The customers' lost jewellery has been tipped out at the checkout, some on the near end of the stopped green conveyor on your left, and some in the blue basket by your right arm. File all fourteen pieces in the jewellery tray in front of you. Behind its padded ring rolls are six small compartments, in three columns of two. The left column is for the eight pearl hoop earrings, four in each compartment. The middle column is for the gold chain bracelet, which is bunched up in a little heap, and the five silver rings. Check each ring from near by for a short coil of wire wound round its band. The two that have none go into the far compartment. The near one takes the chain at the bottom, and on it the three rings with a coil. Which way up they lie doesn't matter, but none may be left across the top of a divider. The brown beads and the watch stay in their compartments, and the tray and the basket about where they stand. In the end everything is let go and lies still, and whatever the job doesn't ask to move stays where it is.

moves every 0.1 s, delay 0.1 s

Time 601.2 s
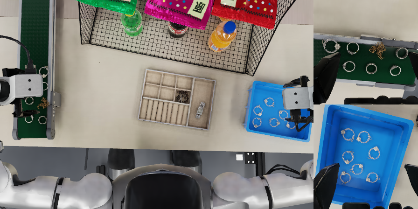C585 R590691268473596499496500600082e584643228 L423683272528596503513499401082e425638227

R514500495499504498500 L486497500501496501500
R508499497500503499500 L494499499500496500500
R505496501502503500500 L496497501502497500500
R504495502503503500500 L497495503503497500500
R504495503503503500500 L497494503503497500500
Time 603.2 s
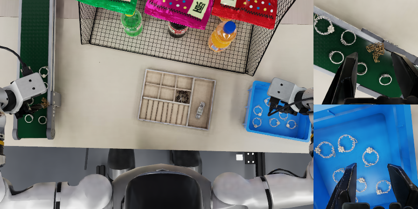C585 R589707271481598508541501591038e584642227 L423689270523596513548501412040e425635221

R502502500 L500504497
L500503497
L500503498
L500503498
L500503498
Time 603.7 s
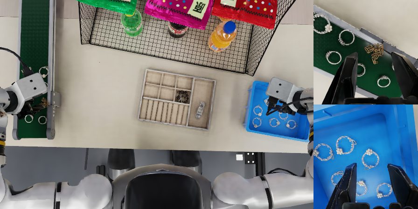C585 R589708271481598508542501591038e584643227 L423690270523596513550500413040e425635221

L500502499
hold
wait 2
R500509500503500507500 L500509499
R500519500507500514500 L500519499
R499518502507500512500 L501520500
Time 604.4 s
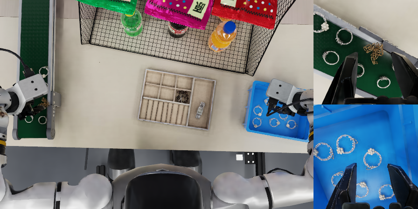C585 R589712270477597508542503591038e584644228 L423692269522597512549499413040e425635221

R501511506506500506500 L502516501
R501505504503500501500 L500508501
R501502502 L499503500
R499501499500500500480 L499500501501499500480
R499501499500500501480 L499500500500499500480
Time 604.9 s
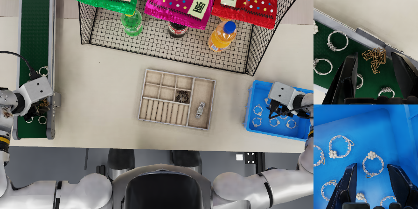C585 R589716272470594514542500591033e584649230 L424698269523597512549500413035e425636223

R499501498499500501490 L499500499500499500490
R499501498499500501492 L499500499500499500493
R499501498499500500492 L499500500500499500493
R499501498499500500493 L499500499500499500493
R499501498
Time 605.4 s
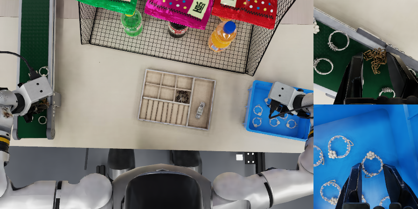C585 R589716272470594514542500591026e584649230 L423698269523597513549500413027e425636223

hold
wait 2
L503488500
L506476501
L529473505501506500490
L550479507501511501490
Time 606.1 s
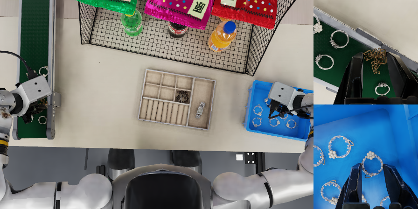C585 R589716272470594514542500591026e584649230 L425693269523597513550500414027e425635222

L569492506500517501490
L575501506501520501490
L577508506501523501490
L576509506502525500490
L575510507502525500490
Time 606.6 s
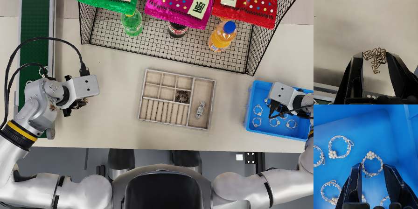C585 R589716272470594514542500591026e584649230 L452692271525597505528498404027e426637230

L574510508503525500490
L574510509503523500490
L572510510503521501490
L565510513504516501490
L561510513504513501490
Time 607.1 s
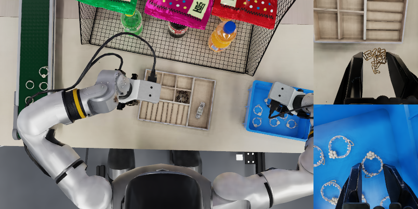C585 R589716272470594514542500591026e584649230 L491700273526596492484496401027e444646256

L550510513504507500490
L543511513504504500490
L527512512504501500490
L517513509504501500490
L507507507504500500490
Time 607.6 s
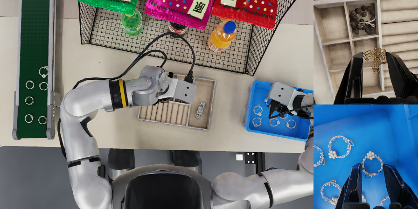C585 R589716271470594514542500591026e584649230 L510707275525596490475497403027e462652264

L505501505503501500490
L504497504503502499490
L504497503503502499490
L504496503503502499490
L504496504503502499490
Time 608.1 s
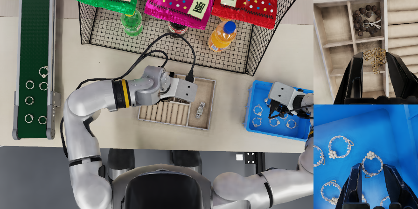C585 R589716271470594514542500591026e584649230 L511709276524597491475497403027e463653264

L504496502
L503496502
L502497501
L502498500
hold
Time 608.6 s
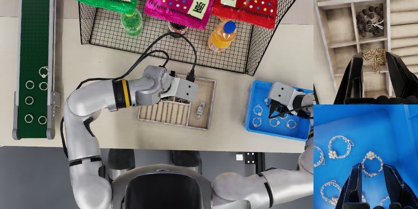C585 R589716271470594514542500591026e584649230 L511708277525597493474500403027e463653264

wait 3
L499506500
L498512500
L498511499499499501514
L497507499499499501511
L497504500499499501507
